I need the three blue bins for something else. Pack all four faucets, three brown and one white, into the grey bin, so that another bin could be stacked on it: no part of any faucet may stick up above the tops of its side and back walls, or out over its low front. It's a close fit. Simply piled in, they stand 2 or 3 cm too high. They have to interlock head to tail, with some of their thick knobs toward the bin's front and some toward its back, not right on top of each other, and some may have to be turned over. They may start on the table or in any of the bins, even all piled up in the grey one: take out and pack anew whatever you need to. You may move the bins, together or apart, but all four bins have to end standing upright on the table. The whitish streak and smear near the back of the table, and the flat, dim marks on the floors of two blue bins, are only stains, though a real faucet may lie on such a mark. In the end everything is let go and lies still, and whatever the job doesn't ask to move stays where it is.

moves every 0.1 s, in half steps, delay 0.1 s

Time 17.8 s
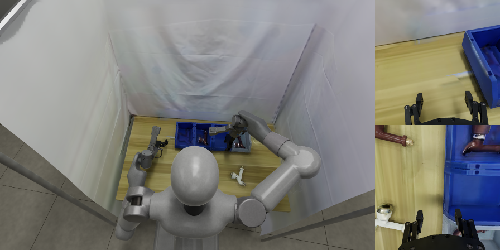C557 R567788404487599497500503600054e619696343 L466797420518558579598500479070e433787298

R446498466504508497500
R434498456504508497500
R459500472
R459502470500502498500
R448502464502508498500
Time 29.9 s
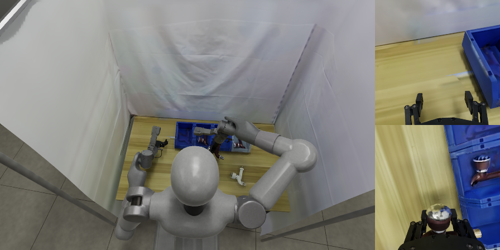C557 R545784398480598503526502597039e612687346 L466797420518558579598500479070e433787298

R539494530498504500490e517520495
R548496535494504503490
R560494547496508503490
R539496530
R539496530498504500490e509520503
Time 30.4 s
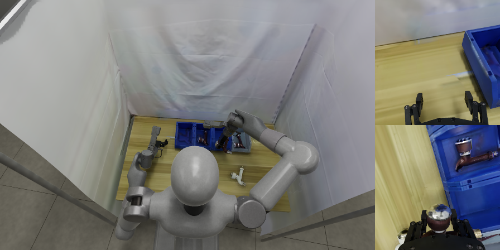C557 R557783406479598500530506595039e614690345 L466797420518558579598500479070e433787298

R550496536494504501490e507526507
R560496545494508503490
R535496531
R539498530498504500490
R550496536494504501490
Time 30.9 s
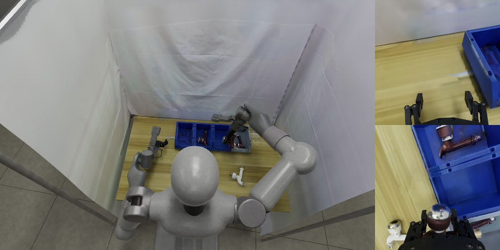C557 R568783413478597496533511594039e614693346 L466797420518558579598500479070e433787298

R564496546494508501490
R537498530e494518513
R541500528498504498490e492520515
R548498535494504501490
R555498542496506501490
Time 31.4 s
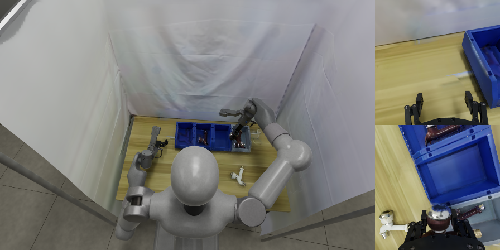C557 R580782421476597491536517592039e611697351 L466797420518558579598500479070e433787298

R539500528
R530508523498502498490
R528514522
R531516519497502496490
R527510514
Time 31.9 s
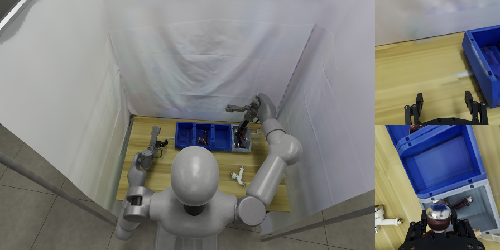C557 R588784427474596489538521590039e605699357 L466797420518558579598500479070e433787298

R529506514499502494490
R514502512
R505506507
R503508506
R503510504
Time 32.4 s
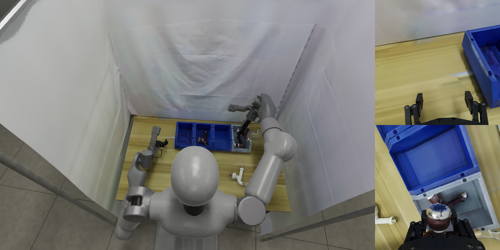C557 R592786429475596489540520589039e601700359 L466797420518558579598500479070e433787298

R503510506
R503510506
R501506504
hold
R501498504
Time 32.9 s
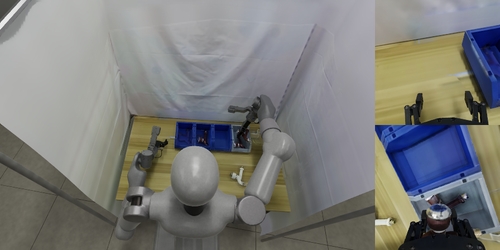C557 R592789429475596489540521589039e600702360 L466797420518558579598500479070e433787298

R501496504
R501496504
R501498504
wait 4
R500506500
R500510498
R501514496498498500490
R502512498
R500514500
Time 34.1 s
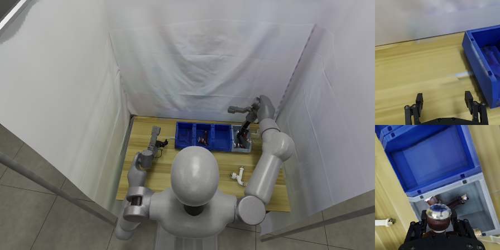C557 R592790429475596489539521590039e600703360 L466797420518558579598500479070e433787298

R500514500e513518496
R500510500e517514495
R496508499
R500510500
R500512500e513518496
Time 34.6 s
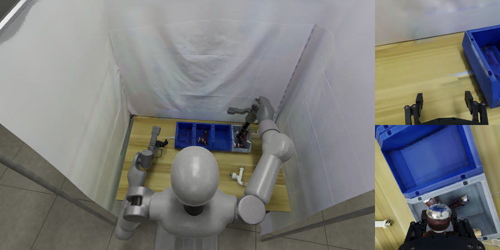C557 R592793429476596488539521590039e601705360 L466797420518558579598500479070e433787298

R500508500e515514493
R498508498
R500512498
R500514498e512518496
R498508500e513516496
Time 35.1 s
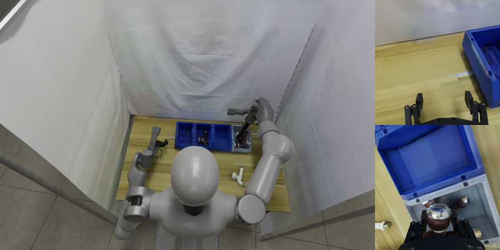C557 R592796429476596488539520590039e602708360 L466797420518558579598500479070e433787298

R498508500
R500510500
R500514498e510516496
R500510498e511514494
R498508498
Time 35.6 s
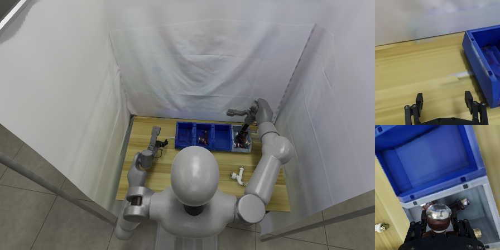C557 R592798429476596489539520590039e602710360 L466797420518558579598500479070e433787298

R500510498
R502514498
R500508500
R498508500
R498510500e508512497
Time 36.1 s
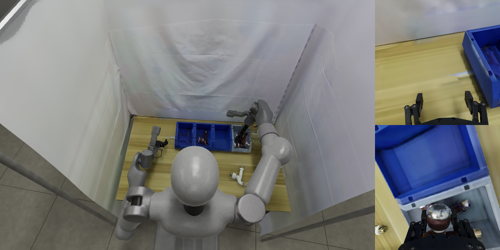C557 R592800429476596488539521590039e603712360 L466797420518558579598500479070e433787298

R498512500e508514497
R498508498
R500508498
R502510500
R502514500
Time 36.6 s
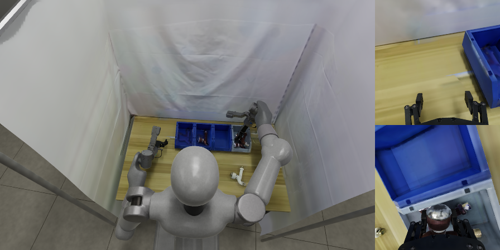C557 R592802429476596488539521590039e603715360 L466797420518558579598500479070e433787298

R500508500
R498508500
R498510500
R498514500
R498508500
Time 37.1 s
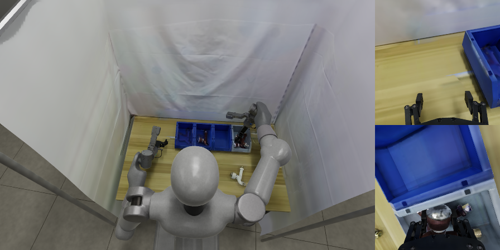C557 R592805429476596488539521590039e602716361 L466797420518558579598500479070e433787298

R498508500
R498510500
R498514498
R498508500
R498508500
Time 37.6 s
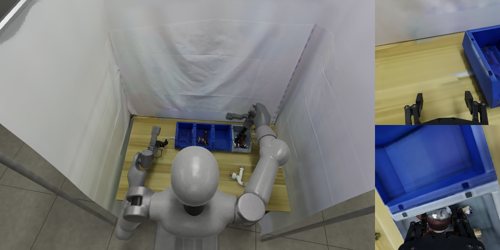C557 R592807429476596488539521590039e602718361 L466797420518558579598500479070e433787298

R498510500500498500490
R500510498
R500510498499498496490
R502510500
R500512498
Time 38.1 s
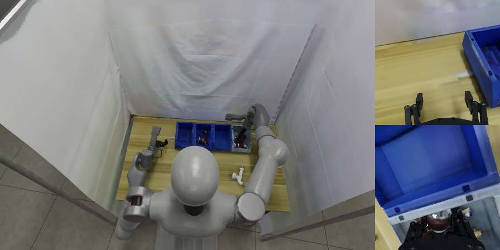C557 R592809429477597488538520590039e601719361 L466797420518558579598500479070e433787298

R502512498
R502508498
R499506496
R499506496
R499506496
R499506496
R499504496
R501504496
R501504496
R501502496
R502500498
hold
Re508494497
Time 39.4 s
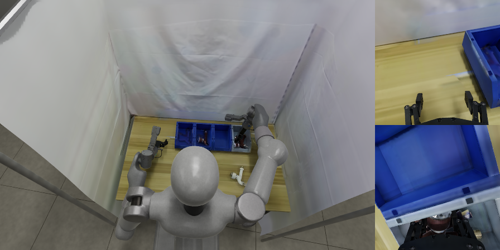C557 R592810430477597488538520590039e600720362 L466797420518558579598500479070e433787298

R502500498502500500514e508494497
R502500498502500500507e508494497
hold
hold
hold
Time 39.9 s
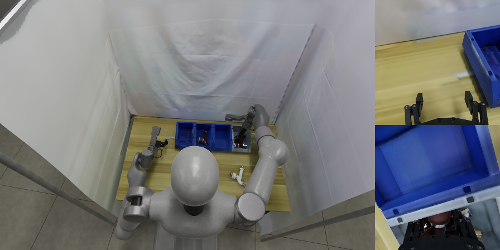C557 R592810429477597489538519590046e601719361 L466797420518558579598500479070e433787298

hold
R504486501
R507472503
R509446507
R509428509
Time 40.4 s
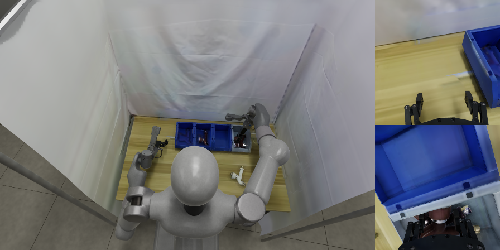C557 R593807429478597488538520590046e602717361 L466797420518558579598500479070e433787298

R504418501506490501500
R503416491508478501500
R497436484511470504506
R499458482513466504506
R496476478515464504505
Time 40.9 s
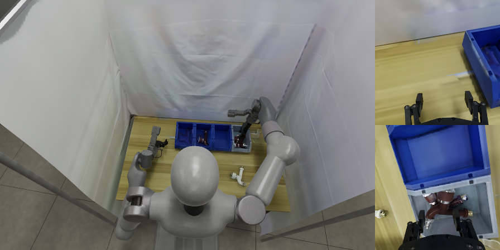C557 R594791427478597489522515596049e606704357 L466797420518558579598500479070e433787298

R495480479515464504500e549490462
R494484477513464504500e547500462
R484488478513464508500
R488492478515464506500
R493492479515464506500
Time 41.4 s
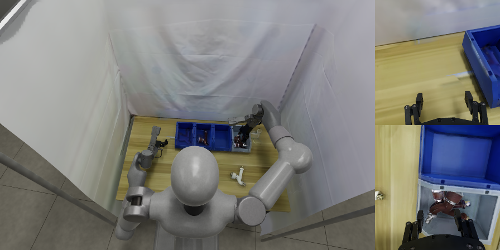C557 R593788420479598493488504599052e615701348 L466797420518558579598500479070e433787298

R494494477513464504500
R492496477513464504500
R492496477513462504500
R494496477514462502500
R492498477514464502500
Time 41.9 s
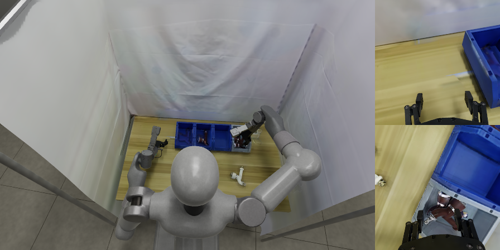C557 R592789414478598497455493589052e622699341 L466797420518558579598500479070e433787298

R490496477513464504500e525510470
R492496477512464502500e525514470
R490498477512464502500
R488498476513464504500
R490496477515464504500
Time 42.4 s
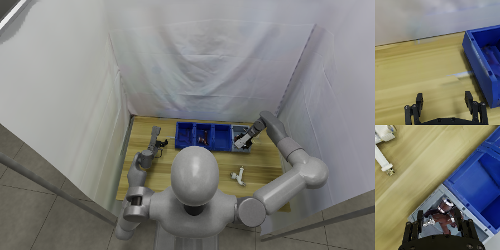C557 R592789408479598501428484568052e627701334 L466797420518558579598500479070e433787298

R490494477514464502500
R490494477514464502500
R490494477514464502500
R490496477512464500500
R488496478512464500500
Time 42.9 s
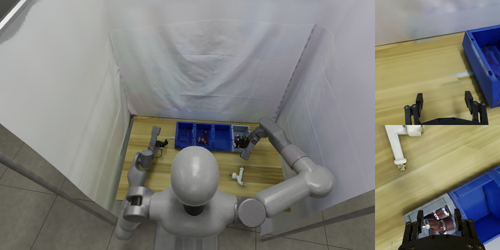C557 R591790402479598505410478538052e632703327 L466797420518558579598500479070e433787298

R488496478514464500500
R490496475512464500500
R490496473510462500500
R490496473510462500500e514526471
R488498474511462502500e514528471
